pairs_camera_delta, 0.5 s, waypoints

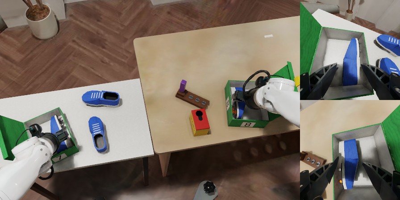R 376 0 1129, -12 7 99, 96 25 10, 66. L -358 146 1049, -8 -8 99, 88 -48 3, 65. Camera 1051, 0 -48 -88

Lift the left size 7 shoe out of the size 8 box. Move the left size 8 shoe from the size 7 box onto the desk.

R: position x=+0 y=+2 z=+15 rotation rx=+0.0 ry=+0.1 rz=-0.2 grip=+1 | L: position x=-1 y=-3 z=+21 rotation rx=+0.1 ry=+0.1 rz=-0.1 grip=+2
